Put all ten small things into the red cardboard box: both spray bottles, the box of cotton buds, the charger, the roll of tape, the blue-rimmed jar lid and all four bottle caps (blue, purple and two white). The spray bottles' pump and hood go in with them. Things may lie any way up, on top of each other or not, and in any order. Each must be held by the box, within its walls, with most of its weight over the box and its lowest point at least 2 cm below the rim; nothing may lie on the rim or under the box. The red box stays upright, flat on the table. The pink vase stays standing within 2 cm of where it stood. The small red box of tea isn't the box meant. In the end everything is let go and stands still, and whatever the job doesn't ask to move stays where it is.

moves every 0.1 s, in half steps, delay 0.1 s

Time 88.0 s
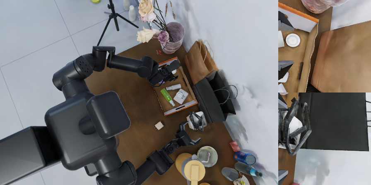C581 R577832250581526553555500416106e467793170 L547849339553578531551499414072e438789342

L472444483501524498525
L464444481502526499513
L471456487502520499505
L466464488501520498500
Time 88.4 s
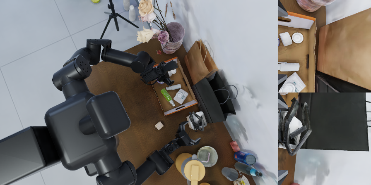C581 R577832250581526553555500416106e467793170 L542839335558578523537499407106e432785350

L453464484501524498500
L441470486502524499500
L435478487502524501500
L430492489500524500500
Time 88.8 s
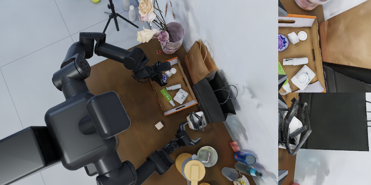C581 R577832250581526553555500416106e467793170 L532831331563577512519499402106e422779357

L430500491500524500500e434466526
L426512496502520501500e433464521
L426518496502518501500
R476506503496500505460 L424520502501510502500
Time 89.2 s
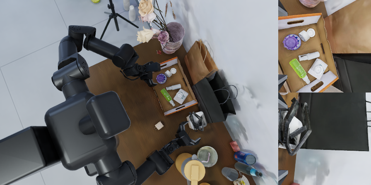C581 R577832250581526553555500416106e467793170 L519831329565576502503500400106e410771363

R451510504493498510460 L425518506
R433516509489496515467e475484472 L427516513
R427520507488498519486 L428516518
R426520509488496519500 L428516524
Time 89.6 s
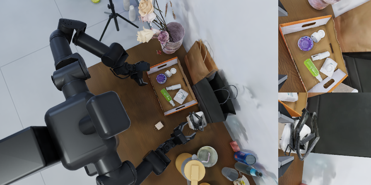C581 R568834251578536551555499416066e464791167 L505833331565576500501500400106e399761367

R426522509488496519500 L429514528
R429526508485498521500 L431512535
R429528508485498521500 L433512536
R431528508488496519500 L435510541
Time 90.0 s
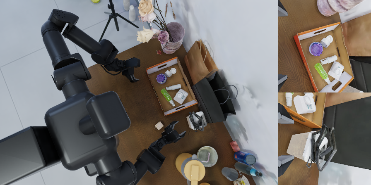C581 R554840252571552548556499417065e459789164 L493834337565576500501500400106e394746372

R433532509487496521500 L435512543
R434536509487498521500 L437512548
R438536510488498519500 L437510548
R462522507494498513500 L462508530
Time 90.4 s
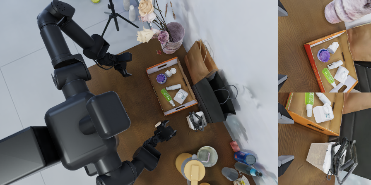C581 R541847254562566543558499419065e457789165 L482835346565576500501499400106e395731376

R471520506495498509500 L467508527
R467528505493498510500 L468502530
R465530506492498512500 L465504533
R480516504496500507500 L478504518
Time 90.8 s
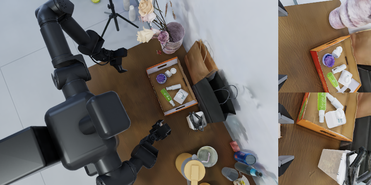C581 R533853254555573540559499419065e456790167 L476836352565576500501500400106e398723377

R486512504499500504500 L486504512
R485516502497500503500 L488502511
R485518502496500505500 L488502513e513488504
R485516502 L489502509e513490504
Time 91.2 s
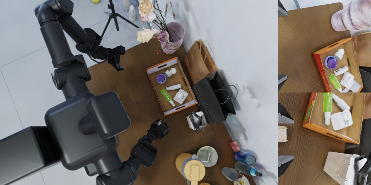C581 R530856255553576538559499420065e455790168 L473836355565576500501500400106e399721377

R489512503 L489502507
R489510503499500504500e507500496 L490502505
R487512500e509500497 L491502508
R494510500498498501500 L492502506
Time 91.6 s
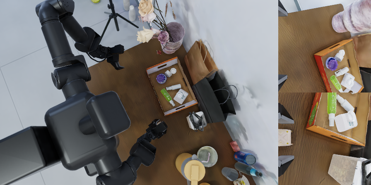C581 R528858255551577538559500419065e455791169 L472836356564576500500500400106e400719377

R494508500 L494502506
R496504499 L495502503
hold
hold
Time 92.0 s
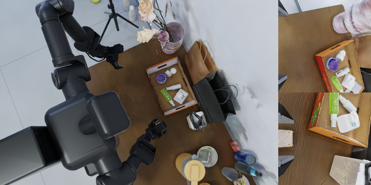C581 R527860255550578537560500420065e456791168 L471836357564577500500500400106e401719377

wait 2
R496518501499498502500
R492532500
R494536500500496500500
R498534501
R500524500
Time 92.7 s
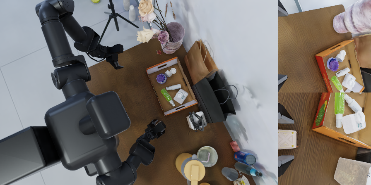C581 R526866255549578538561500421065e456791168 L471836357564577500500500400106e401719377

R501514502
R501506504500500500460
R501500504500500500460
R501498504500500500460
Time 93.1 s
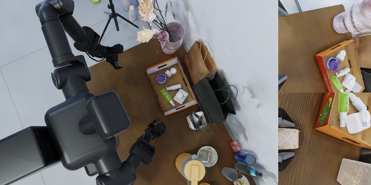C581 R526869255549578538561499421045e457791169 L471836357564577500500500400106e401719377

R501498502500500500463
R501498502500500500463
R501498502500500500463
R501482502
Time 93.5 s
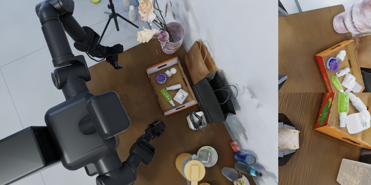C581 R526869255549578538561499421038e457791169 L471836357564577500500500400106e401719377

R502466501
R504444499
R506432494
R507454496
